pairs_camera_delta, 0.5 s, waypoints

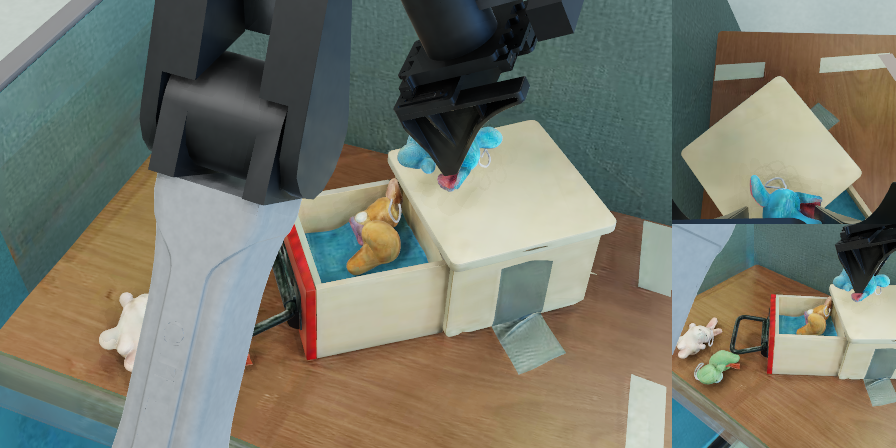R 98 -69 796, 45 73 52, -33 68 -66, 56. Camera 652, 0 -72 -69

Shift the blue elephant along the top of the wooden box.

position x=+5 y=+3 z=-12 rotation rx=-2.8 ry=-0.8 rz=+0.6 grip=-3
